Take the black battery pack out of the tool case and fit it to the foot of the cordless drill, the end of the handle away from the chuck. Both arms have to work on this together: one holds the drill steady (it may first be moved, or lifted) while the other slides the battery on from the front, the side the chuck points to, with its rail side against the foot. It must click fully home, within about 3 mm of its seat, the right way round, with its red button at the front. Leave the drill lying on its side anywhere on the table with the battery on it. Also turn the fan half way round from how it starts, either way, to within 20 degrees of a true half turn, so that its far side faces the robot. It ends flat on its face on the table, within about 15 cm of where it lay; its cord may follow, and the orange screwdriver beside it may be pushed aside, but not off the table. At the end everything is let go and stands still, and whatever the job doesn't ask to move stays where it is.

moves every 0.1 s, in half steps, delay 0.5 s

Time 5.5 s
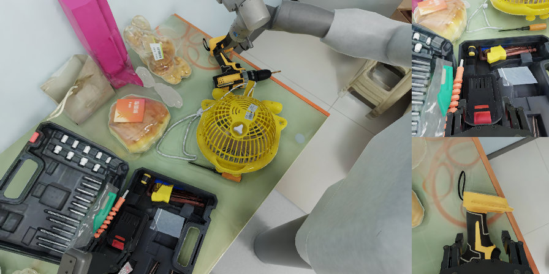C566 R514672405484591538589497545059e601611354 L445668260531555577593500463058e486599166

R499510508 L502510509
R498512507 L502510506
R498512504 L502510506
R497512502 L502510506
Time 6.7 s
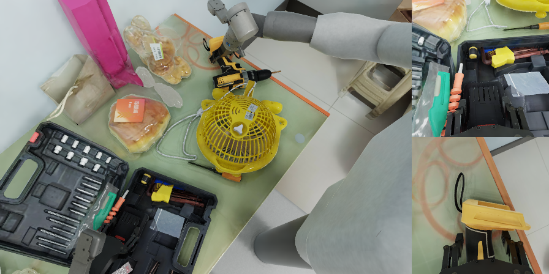C566 R512684408486592538589494546059e595610354 L447676268531555578593500463058e483603171

R499500498500500500460 L501500502500500500460
R500500500500500500460 L501500502500500500460
R500500500500500500460 L500500500500500500460
R500500500500500500460 L500500500500500500460
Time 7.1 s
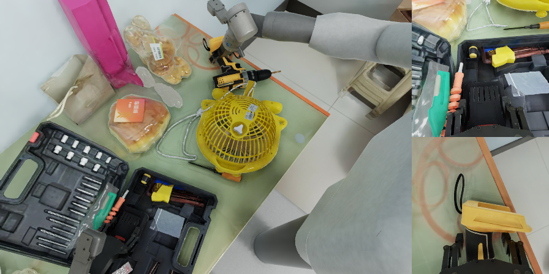C566 R512684408487592538589494546053e595610354 L447676268531555578593500463051e483603171

hold
hold
hold
hold
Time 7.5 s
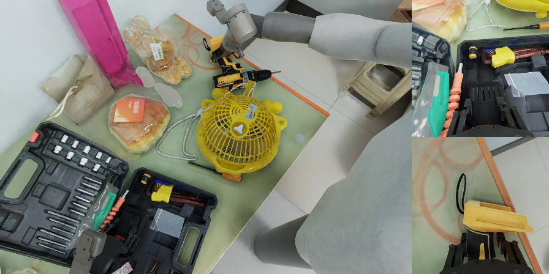C566 R512684408487591538589494545044e595610354 L447676268531555578593500463040e483603172

R497474502502494503490 L502464499493506508490
R495448507503490507490 L502428499487512516490
R493430513506490511490 L501432502483518524490
R492426516506490511490 L504458502481520528490
R493426511506488511490 L505472503483520527490
R493424511509488511490 L504474505483520527490
R497422505509488511490 L504480505482518525490
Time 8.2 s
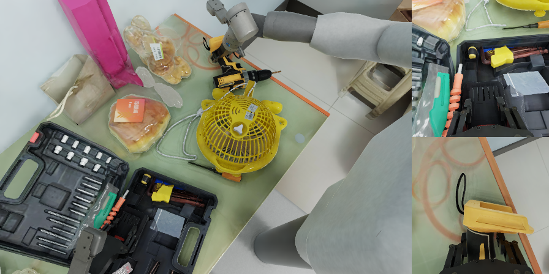C566 R512682408485591538588495548044e596610354 L447672267531558575592501461040e482600170

R497420500509486511490 L505480506483518521490
R498434501507488509490 L504484505490514516490
R499432496507486509490 L502486506490512516490
R501424489507484509490 L501490502487512518490
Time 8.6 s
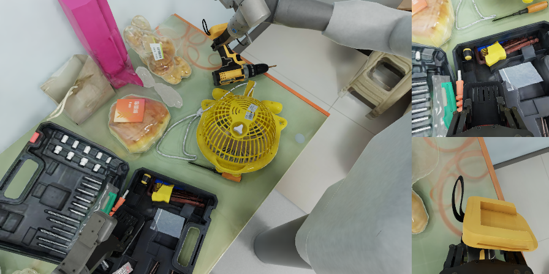C566 R511669410476589540584498555044e603606357 L448665267528574561585511448040e479591167

R501420492510484510490 L503486507490512516490
R501420492510482510490 L504490505488514517490
R503420488510482510490e544454513 L504492505487514518490e484490512
R503422490510484510490e540454512 L503492507490512516490e484488512
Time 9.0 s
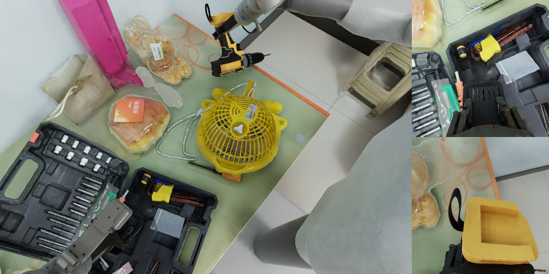C566 R511656409467585541578500563044e610602359 L448663267523584549576516437040e476589169

R497430490518478506490 L501494504486516521490
R493436485525472503490 L502496503482518525490
R491448482526472500490 L509496508482520525490
R489462480524472498490 L506498508482520525490
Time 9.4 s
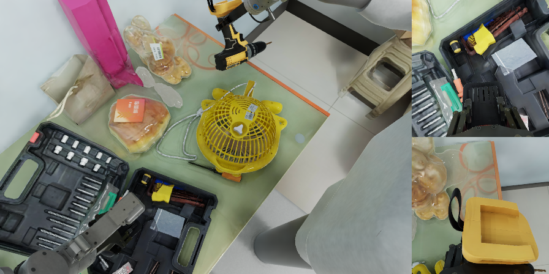C566 R512643406457581540569501572044e618597361 L449662267516591538568518429040e475589170

R488470482527472499490 L506502508483520524490e478498530
R488472484529474498490e517466505 L507504509483520524490e477494532
R486476483527474496490e512468506 L504504505480520526490
R485472484529474498490 L508506507482520525490
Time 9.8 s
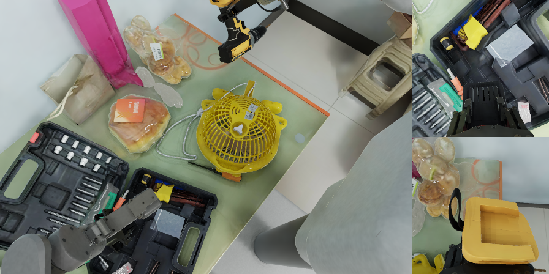C566 R511631402448575542556493583044e624589362 L449662266504597525556519419040e472589174

R484474487529476498490 L505508506482520525490
R483480485529474498490 L502508503480520526490
R482482484529474498490 L501508504478522527490
R483482485529476498490 L501510504478522527490
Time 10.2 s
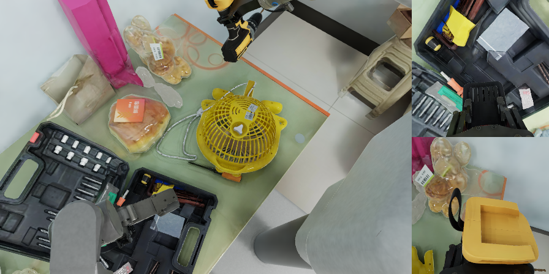C566 R509628398442569543537475589044e628585363 L449663266489599511540515410040e468589180

R482482484527474496490 L498526504486516521490
R483480485527474496490 L497542502491512515490
R482480487529476498490 L499546498495504507490e493498539
R482480487530476499490 L502538499e492490535
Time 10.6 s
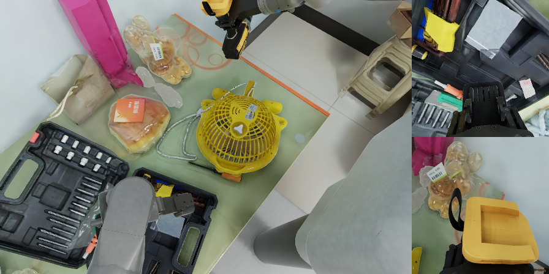C566 R507626394436563545519457588044e629581363 L451666266472596499525507404040e461583190

R482482484529474498490 L493514501
R483482485529474498490 L496502501
R482480487529474498490 L498498501500500500514
R482480487530474496490 L498498501500500500513e493476521
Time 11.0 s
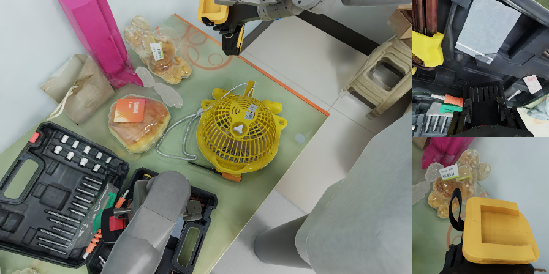C566 R504626391431558543500440580044e630579364 L451673267460591494515500401040e456579201

R482480487530474496490 L498500501500500500511e492470525
R482480487529476498490 L494496502
R482480487529476498490 L501474502502500486500
R482480487529474498490 L508454501503500469500
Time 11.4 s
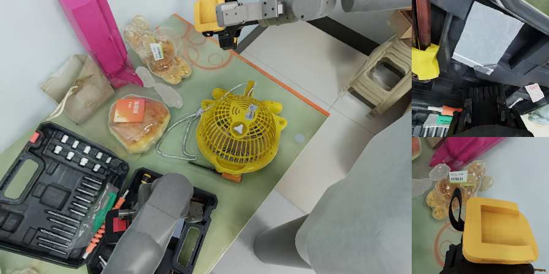C566 R501626387425553540483426565044e630577364 L451676267459591494514500401040e455577205

R482480487529474498490 L496436501509506467500
R483480491530476499490 L490434497509512467500e514452435
R481480489530476499490 L488442494506516472500e514456448
R483480488529476498490 L479446493507522479500
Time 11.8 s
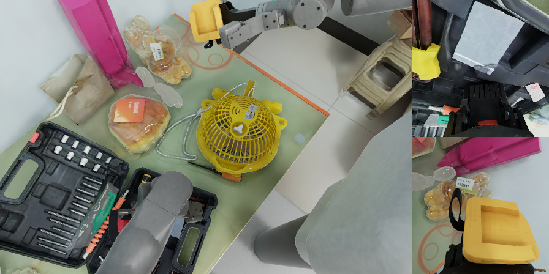C566 R498625383420549535469417545044e630576364 L452675266462592494514499401052e455573205

R482480487529476498490 L486466488504528486500
R479480486529474498490 L484478490503532495500
R479480486529474498490 L490488490504536499500
R480478488530476499490 L491492489506536501500
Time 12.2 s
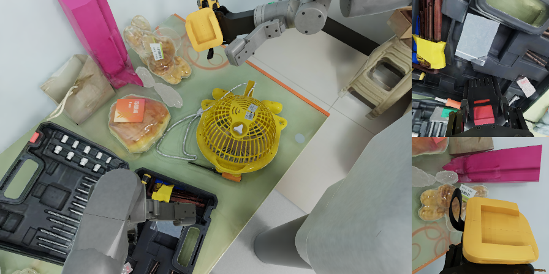C566 R496625379416546529458412521044e630575365 L453665266486599499506500400052e457566193

R480478488530476499490 L496496488504536499500
R480480485527474499490 L494496489504536499500
R479478486527474499490 L493498488504536502500
R478478489529476498490 L493498488504536502500
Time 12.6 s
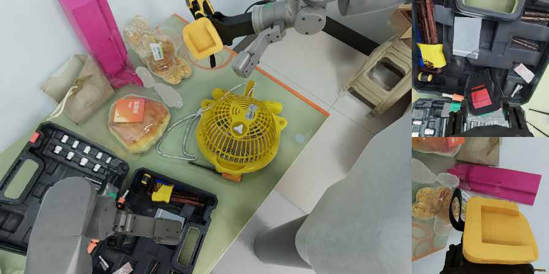C566 R493625375414546521452412495044e629574365 L451658264495600504483503401052e460563186

R479478486529476498490 L496498488504536502500
R479478486527476499490 L493498488504534502500
R479478486528474500490 L494498489504536502500
R479478486528474500490 L493498491504536502500
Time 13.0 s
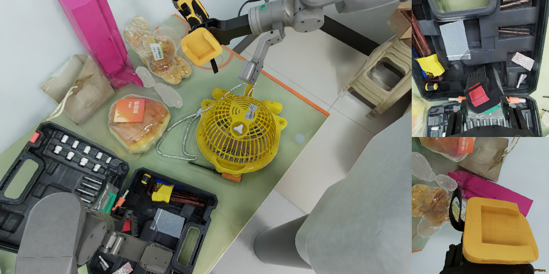C566 R491625371412546514452418469044e627574366 L449657262497600508456506410052e462563181

R483478491517486502490 L493498491504534502500
R487476500505496503490 L491500489506536501500
R493480503 L493500491504536499500
R493480503 L491502489503534500500
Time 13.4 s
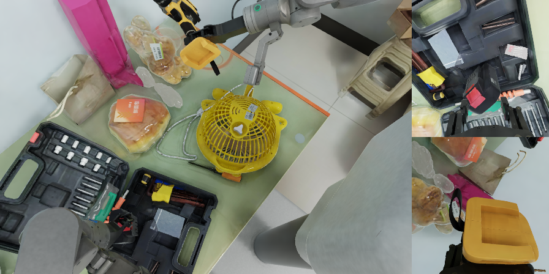C566 R488625367413549507456429445044e624573367 L448657260498599512433508426052e464563178

R493480503 L491502492504532502496
R493480503 L493502491503530500500
R493480503 L495500494502522499500
R493480503 L495502494503520500500
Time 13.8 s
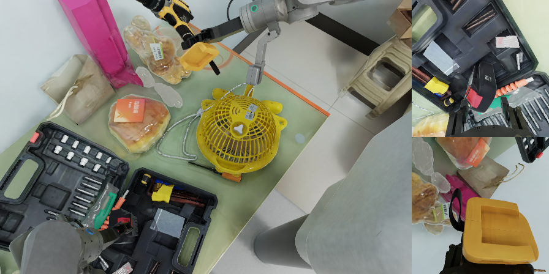C566 R487624366413550503460435435044e623573368 L447657258501599516415509448052e466564175

R493482503 L492502493504526502500
R494488499 L493502495503522500500
R497494500 L494500499502508499500
R497496500
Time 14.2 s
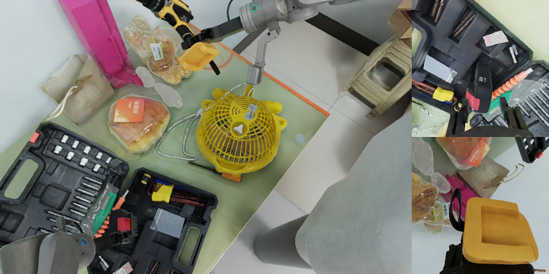C566 R487624366413550503460435435044e623573368 L445657257504598517405509470049e467564174

R497496500
R497496500
R497496500
R498496501
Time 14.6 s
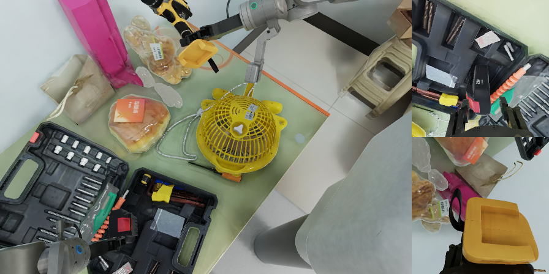C566 R486623366413549503461435435044e623573368 L444657255506598518402509485048e467564174

R498496501
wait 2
L508518501502500506500
L512532503505500509500
L517528496
L510524497501500502500
L506524501
L507524499501500502500
L504516499
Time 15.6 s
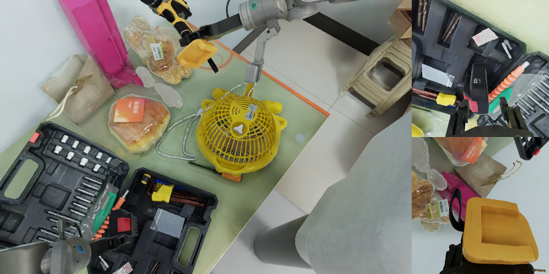C566 R486622366413548503462435435044e622573368 L444659257503598520401506485048e467564173

L504514499
L503514500
L502514499
L502512499
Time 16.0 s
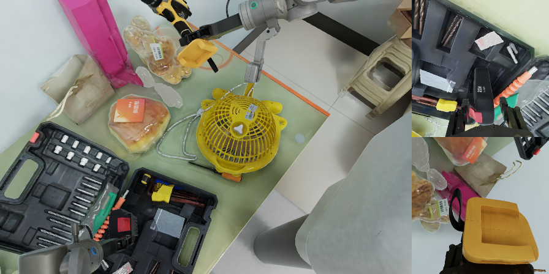C566 R486622366412548503462435435044e622573368 L445664257501598522401504485048e467565173

L501512502
L501512502
L502508499
L500504497
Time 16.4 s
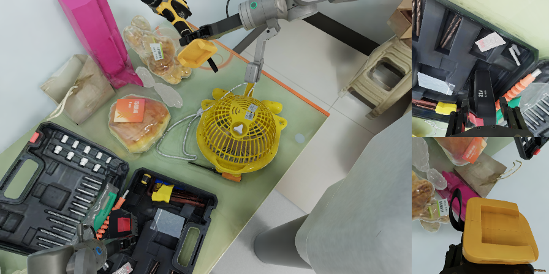C566 R486622366412548503462435435044e622573368 L446667257501597522401504485048e467565174

L499502498500498500460
L499502498500498500460
L500500497500500500464
L502500499500500500469
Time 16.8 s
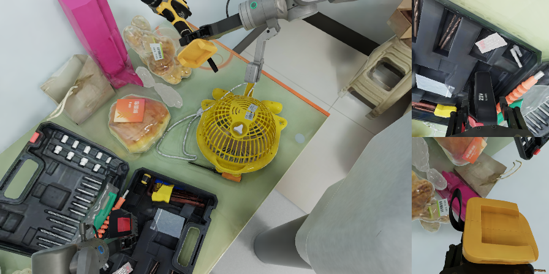C566 R486622366412548503462435434044e622573368 L446668257501597522401504485048e466566175

L500500497500500500469
L499500498500500500469
L500500500
hold
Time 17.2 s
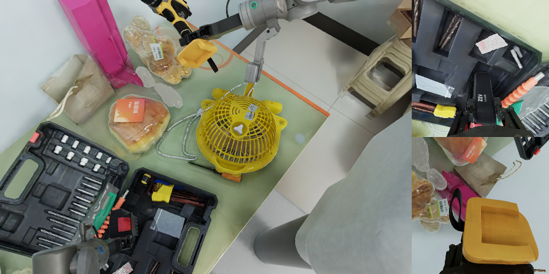C566 R486622366412548503462435434044e622573368 L446669257501597522401504485032e466566175

hold
hold
L500470500504494499490
L500440500510488497490
L495448504510490500490
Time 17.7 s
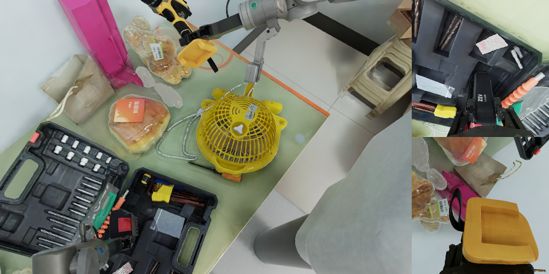C566 R486622366412548503462435434044e622573368 L446669257501597522401504485032e466566174

L498448504515486496490
L501436502521478491490
L500430513521472488490
L505436522516470488490
L510442535509470485490
L511448542505470483490
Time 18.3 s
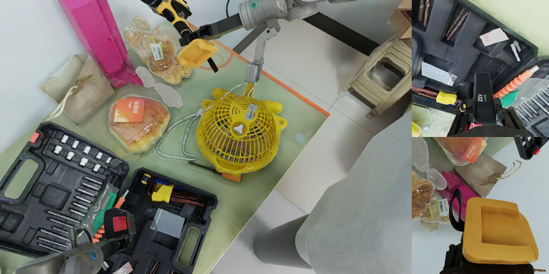C566 R486622366412548503462435434044e622573368 L446660257502596528403508478032e470565169

L513454551502472483490
L514456553499472483490
L514456556498472481490
L512456554498472481490
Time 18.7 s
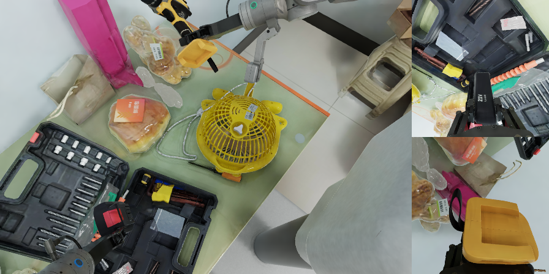C566 R486622366412548503462435434044e622573368 L448648260504592540411522460032e476565163

R484506487501506504490 L512456554499472483490
R469512474505510509490 L514456556499472483490
R464524455503508507490 L514456556498472481490
R465530453501506507490 L514456556498472481490e476498537
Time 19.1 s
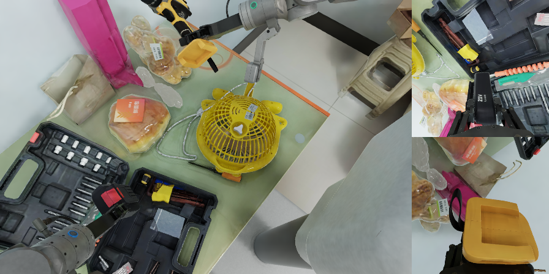C566 R486622366412548503462435434044e622573368 L453640270509591541427534441032e472564168

R465526459501508507490 L514456556499472483490e479500537
R466528461502510506490 L518458555501472482490
R465528459505508506490 L517460553498472481490
R465528459503508507490 L514456556498472481490
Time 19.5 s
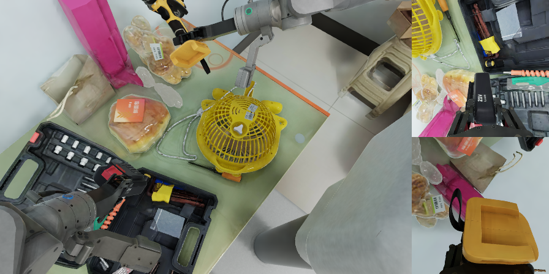C566 R481622365410543510461435435044e619576369 L457632280514590541448542426032e466561175

R463528460503508507490 L515454557499470480490
R463528460503508507490 L516454556501470482490
R480520472 L514460550499474483490
R498514484 L511464542499480486490
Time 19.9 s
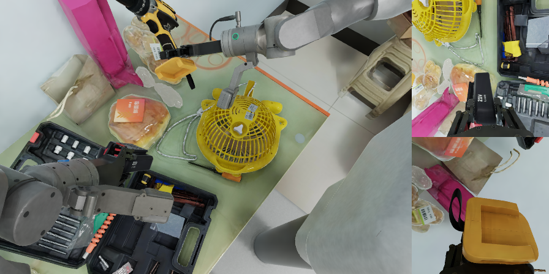C566 R473625358409536518461434436044e609582369 L460624291518589543472546416032e461560183

R503508498 L507470535500482490490
R503506498 L505480522502490496490
R503506498 L504484517502492496490
R502506496 L503482520501490494490
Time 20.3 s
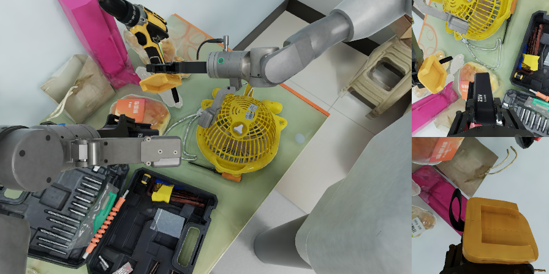C566 R466628351408530525462433436044e599589367 L464616302522586545498547412032e458557191

R502506496 L503480520501492494490
R503506498 L504482517502494496490
R502506496 L501486514502494496490
R502506496 L502488512502494496490
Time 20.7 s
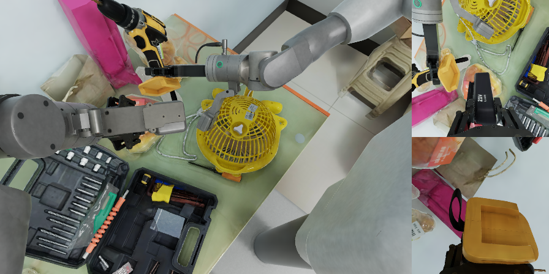C566 R465629351408530525462433437044e598590367 L466612307523585547511545412032e457555196

R502506496 L500488513502494499490e502482506
R502506496 L502488512502496499490e502480506
R502506496 L500488510502496499490
R502506496 L499490508
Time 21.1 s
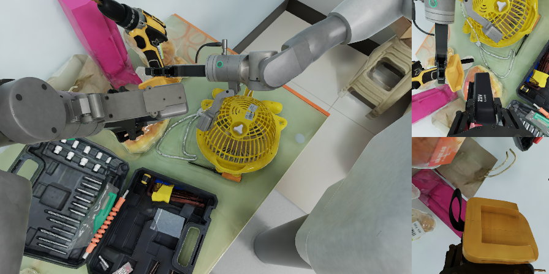C566 R465629351408530525461433437044e598590367 L467610310524585548518544412032e456554198

R502504499 L499494506
L498494504
L497494502
L497494502
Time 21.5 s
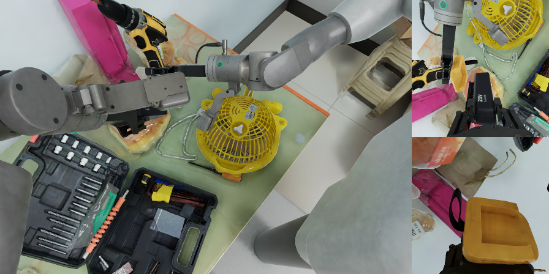C566 R466629351408530525461433437044e598590367 L468608312525584548522544413032e456552199

L497494502
L500494503
L500494503
L500496503
L500496503
L500496503
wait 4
L501502517496502501490
L500504536493504503490
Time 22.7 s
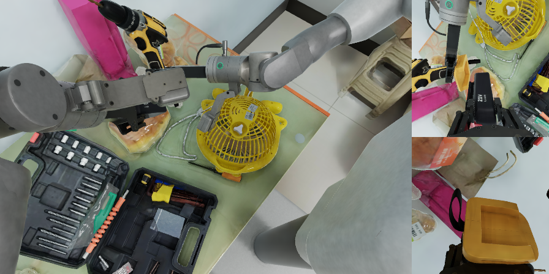C566 R466630350408530524461433436044e598590367 L468607313524584549523544413032e456552201

L503512539493504503490
L505518535494502502490
L507528525
L511530520
L511532514
L513532513
L512532511
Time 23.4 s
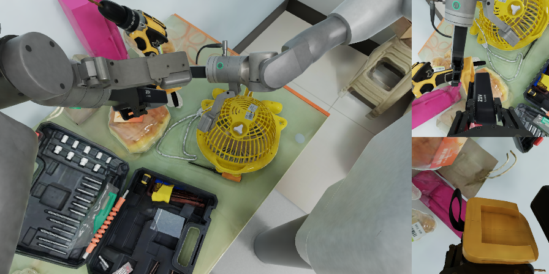C566 R466630350408530524461433436044e598590367 L469608320524586546520542411032e455550208

L512530511
L512528511
L512528511
L510528510
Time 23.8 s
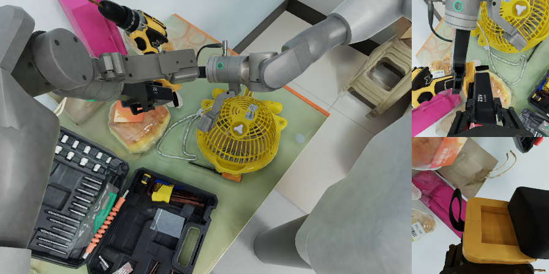C566 R466630350408530524461433436044e598590367 L471613324524586545520541411032e455551214

L510526510
L504518505
L505516503
L507516505
